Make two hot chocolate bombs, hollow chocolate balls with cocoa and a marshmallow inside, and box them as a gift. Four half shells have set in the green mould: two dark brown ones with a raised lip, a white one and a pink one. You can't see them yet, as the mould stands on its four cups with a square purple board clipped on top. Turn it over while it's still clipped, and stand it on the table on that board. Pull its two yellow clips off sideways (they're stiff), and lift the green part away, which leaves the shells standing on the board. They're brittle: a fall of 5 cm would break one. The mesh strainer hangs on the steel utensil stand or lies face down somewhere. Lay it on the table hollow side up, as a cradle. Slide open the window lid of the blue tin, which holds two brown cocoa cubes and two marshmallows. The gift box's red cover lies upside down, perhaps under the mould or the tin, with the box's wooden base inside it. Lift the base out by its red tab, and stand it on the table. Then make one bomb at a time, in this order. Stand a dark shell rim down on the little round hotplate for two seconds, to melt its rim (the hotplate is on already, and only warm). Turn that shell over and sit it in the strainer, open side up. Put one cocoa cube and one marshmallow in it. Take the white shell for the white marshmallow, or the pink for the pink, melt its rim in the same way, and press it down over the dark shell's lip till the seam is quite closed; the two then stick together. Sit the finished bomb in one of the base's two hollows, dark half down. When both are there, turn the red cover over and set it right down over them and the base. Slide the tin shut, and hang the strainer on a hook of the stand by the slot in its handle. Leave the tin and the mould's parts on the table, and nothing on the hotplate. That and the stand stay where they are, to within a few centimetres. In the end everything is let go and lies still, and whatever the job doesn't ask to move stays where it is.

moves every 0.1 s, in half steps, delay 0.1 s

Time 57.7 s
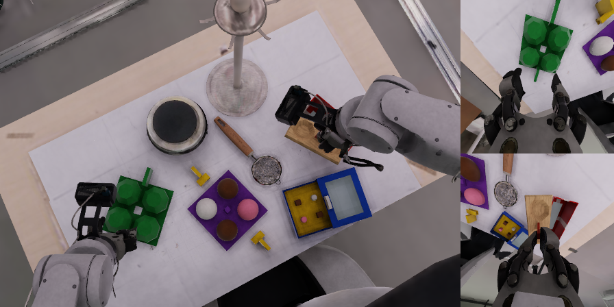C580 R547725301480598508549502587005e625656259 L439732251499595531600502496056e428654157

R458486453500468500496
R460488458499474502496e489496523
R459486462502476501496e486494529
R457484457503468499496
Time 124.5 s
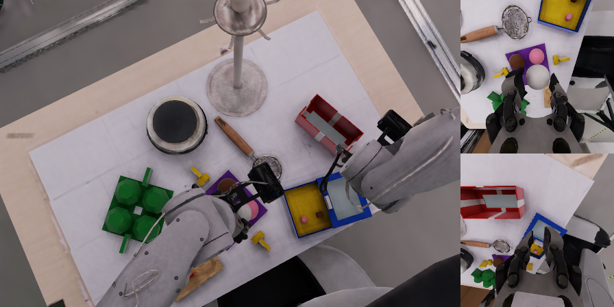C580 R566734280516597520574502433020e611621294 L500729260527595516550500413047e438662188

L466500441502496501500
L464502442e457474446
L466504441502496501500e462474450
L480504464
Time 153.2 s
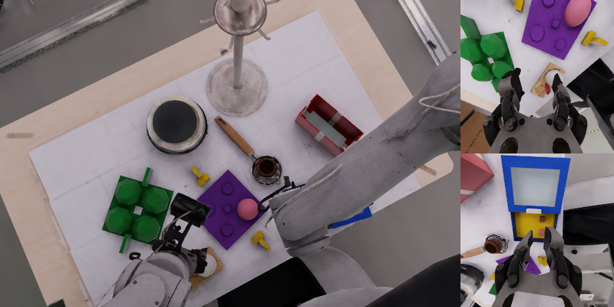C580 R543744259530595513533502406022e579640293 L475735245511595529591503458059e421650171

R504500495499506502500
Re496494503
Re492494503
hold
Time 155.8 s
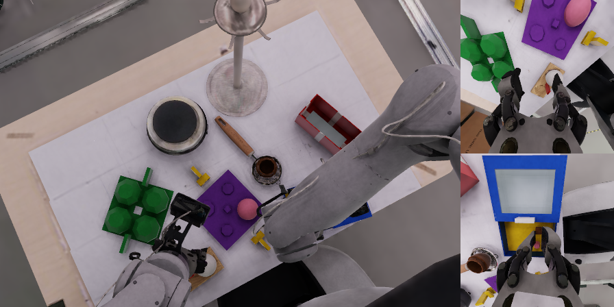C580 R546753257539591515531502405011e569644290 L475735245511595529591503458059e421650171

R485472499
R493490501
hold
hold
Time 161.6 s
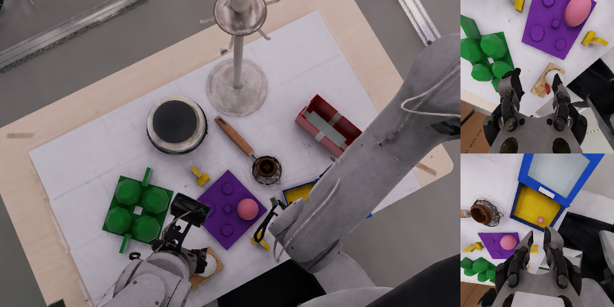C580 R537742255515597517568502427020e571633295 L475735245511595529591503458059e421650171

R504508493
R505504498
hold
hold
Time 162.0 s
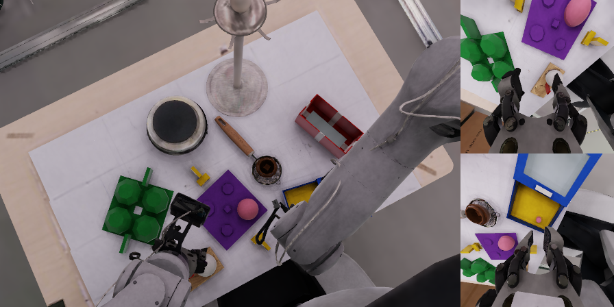C580 R538743254515598517568502426020e571634295 L475735245511595529591503458059e421650171

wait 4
R501522503492500507500
R503546504483500516500
R513552511491502509500
R515546510
R506534501
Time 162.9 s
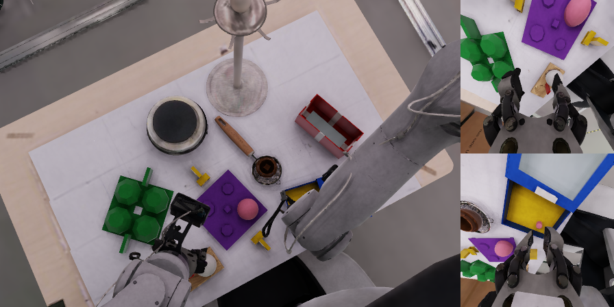C580 R539751255507599510567502426020e576636295 L475735245511595529591503458059e421650171

R503526499
R501514498498498499495
R501504498500498500495e508508497
R500500500500500500492e508506497
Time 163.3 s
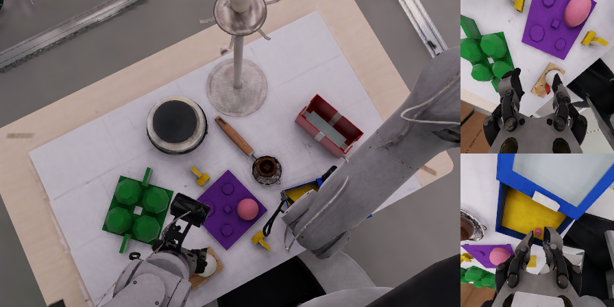C580 R539755255507599510568502427017e575638294 L475735245511595529591503458059e421650171

R501500498498502499493
R498500499500502500494
R498500499500500500495
R498500499500500500495
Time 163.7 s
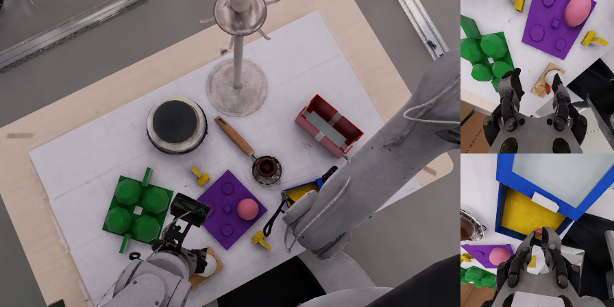C580 R539755255507599510568502426012e576639293 L475735245511595529591503458059e421650171

R497500501500500500495
R497490501500500500506
R496480498
R496464500
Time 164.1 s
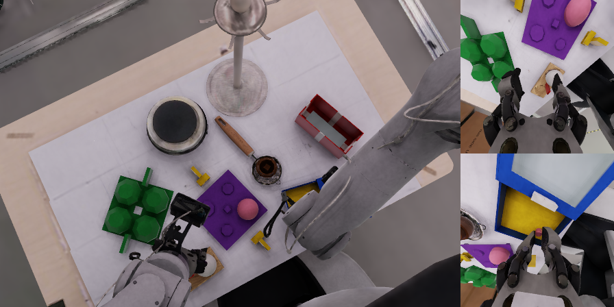C580 R539754255508599509568502426012e576638294 L475735245511595529591503458059e421650171

R494454499
R493468501
R495488502
R498498504
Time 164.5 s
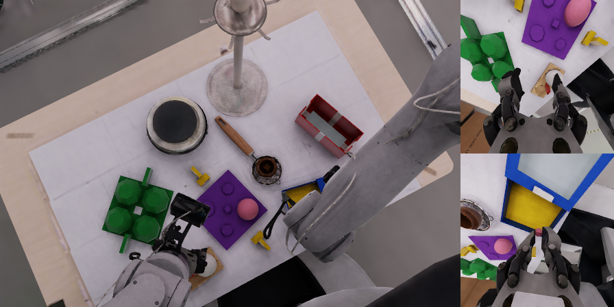C580 R539748254507599509568502427012e577635295 L475735245511595529591503458059e421650171

hold
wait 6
R484492523503494499500
R466484548504488495500
R458484553506490496500
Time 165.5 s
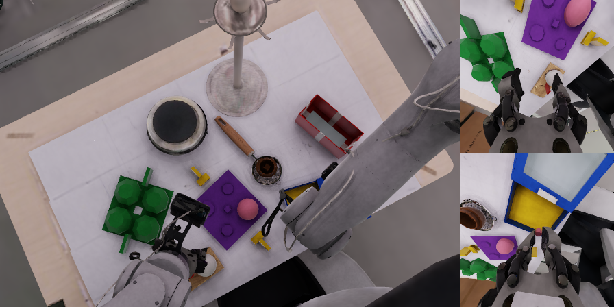C580 R537747257509599510570501428012e576634296 L475735245511595529591503458059e421650171

R458482550507490499500
R459478551506486496500
R454474558506486496500
R463480544505490498500e493492501
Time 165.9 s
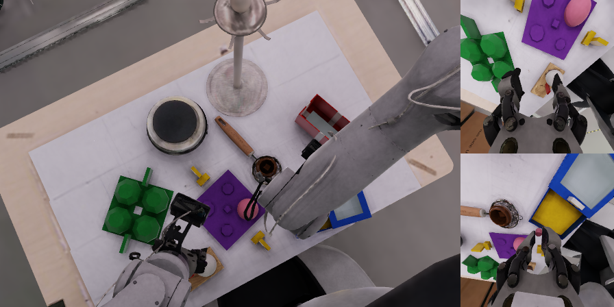C580 R530743268511598515576501435012e571630297 L475735245511595529591503458059e421650171

R466488543505490498500e492498498
R461494548504488497500
R454490558506486496500
R464490542505492498500
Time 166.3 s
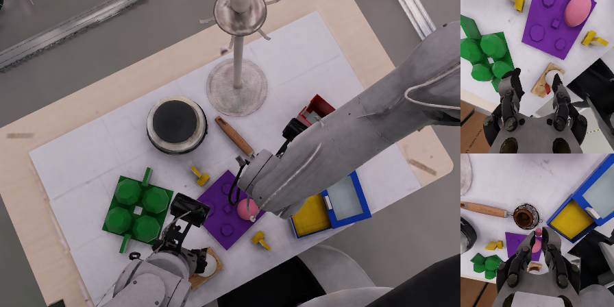C580 R523740278512597519581501442012e568628296 L475735245511595529591503458059e421650171

R476520522504494500500
R485546513503492499500
R496540503501494498500
R501528498e498526490
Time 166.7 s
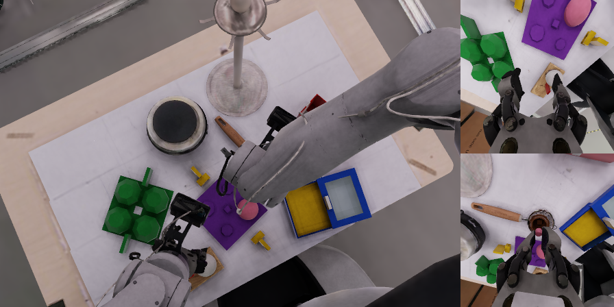C580 R518744284512597523584503446012e564629295 L475735245511595529591503458059e421650171

R500526496e500526491
R501518494498500499514
R501508494498498499508
R498502495
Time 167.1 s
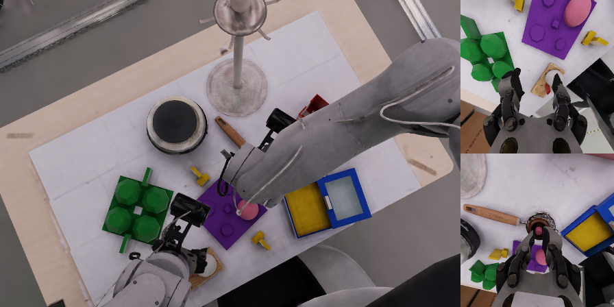C580 R519748284512597523584502446018e563633294 L475735245511595529591503458059e421650171

R498502495
R498502495
R500502496
hold
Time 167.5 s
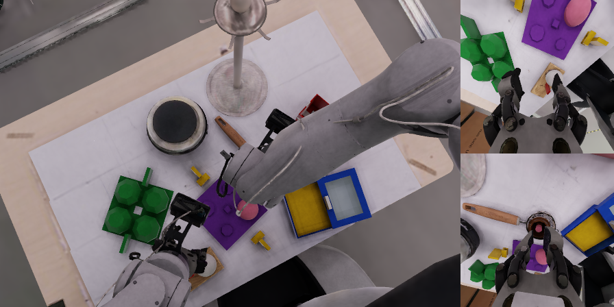C580 R518748284512597523584502447020e563632294 L475735245511595529591503458059e421650171

R501472498
R501442498
R496454503
R497482505
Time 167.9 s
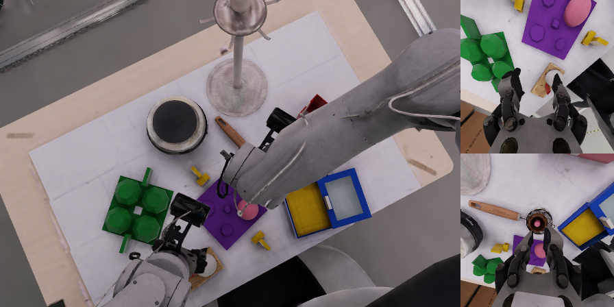C580 R518742283512597523585502447020e564629295 L475735245511595529591503458059e421650171

hold
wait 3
R518496513500484500500
R535494524500468500500
R549492533501466498500
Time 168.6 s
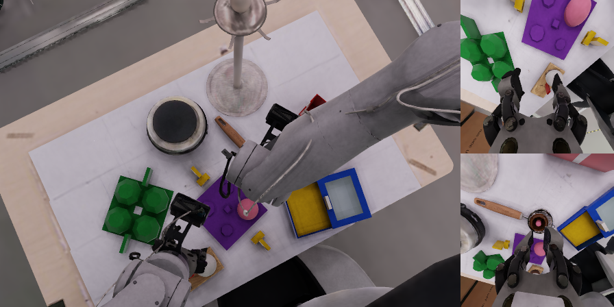C580 R520740285509597523589502454020e567627297 L475735245511595529591503458059e421650171

R549492531501464498500
R544492528502466501500 L526504515500510500500
R541494525500470500500 L553508528500520500500
R533494518501478498500 L554506531500518500500
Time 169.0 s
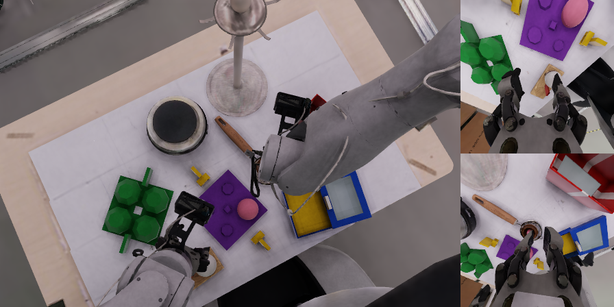C580 R529739291503597526598503479020e574621299 L478736247512595529589503454059e422651173

R529494519501482498500e531488504 L552508530500518500500
R528496516500478500500e534488503 L557510534500522500500
R531496519500478500500 L566510539500524500500
R524498514500486500500 L544508528500516500500
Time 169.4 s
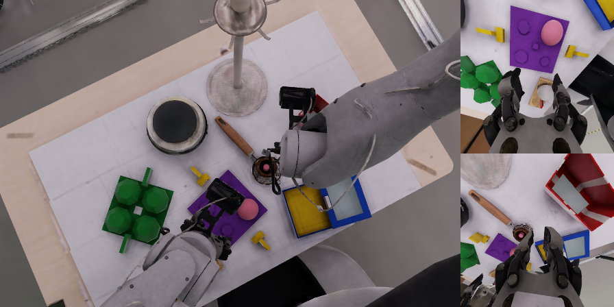C580 R535738295499596526600503495020e580617300 L490738253516595526581502441059e428656183

R522496513500486500500 L543508526500516500500
R524496514500480500500 L552510530500522500500
R531494519501478498500 L566508539502524501500
R522496513501486498500 L542506527502516501500e536514531
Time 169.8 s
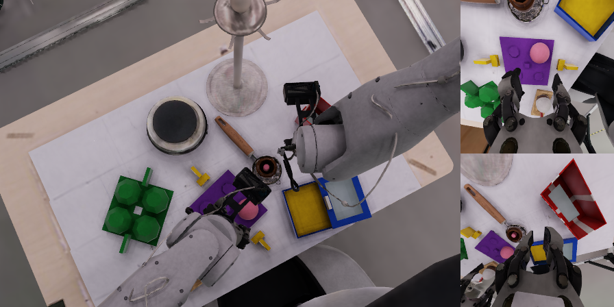C580 R539737298495596526600503509020e583613301 L500740260520595524571502430059e434658191

R529496519500478500500 L517502511500506500500e519510507
R538494523500466500500
R551492532501466498500
R548490530501464498500
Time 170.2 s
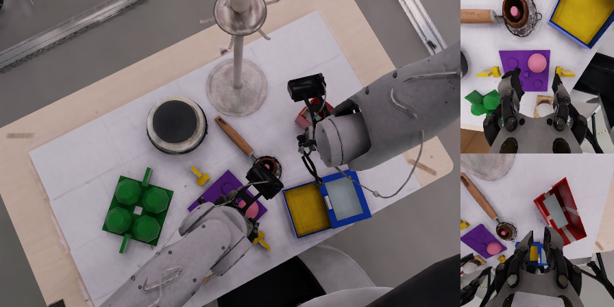C580 R545736302490596525596503529020e586607301 L504740262521595523568503427059e438660195

R549490533501464498500e526466497
R549490531501464498500e527470495
R548492530501468498500
R540494526501474498500
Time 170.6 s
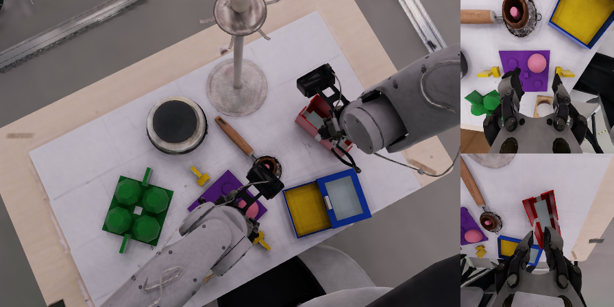C580 R554734308483596521584503554020e590601301 L504740262521595523568503427059e438660195

R533494523503478499500
R520496514501488498500
R517498511501492498500
R513498511500488500500
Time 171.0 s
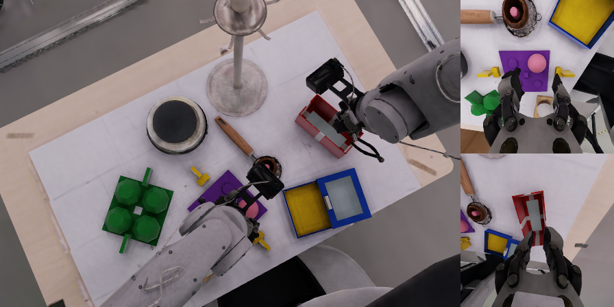C580 R559733312481596519577502564020e591597300 L504740262521595523568503427059e438660195

R517498511500488500500
R517498511501488498500
R515498510501490498500
R515498510500490500500
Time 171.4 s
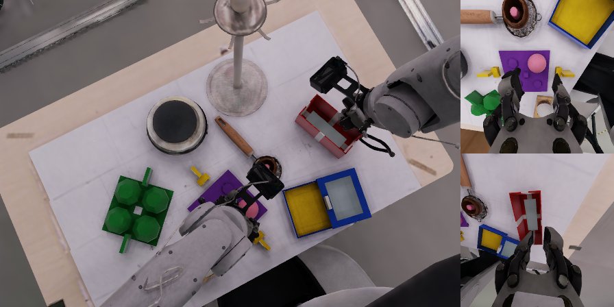C580 R562733314479596518571502570020e592596300 L504740262521595523568503427059e438660195

R513498509500490500500
R511500505
R505500503
hold
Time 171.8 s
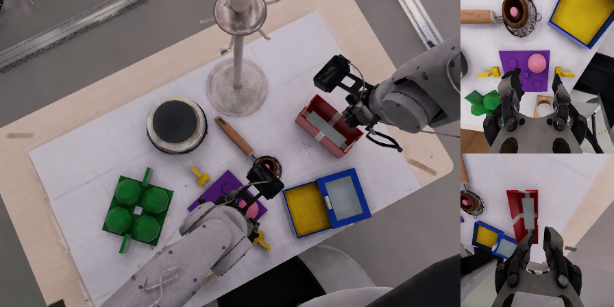C580 R563732315478596517567502574020e592595300 L504740262521595523568503427059e438660195

hold
L504524506
L507548512
L506538505
L507530504
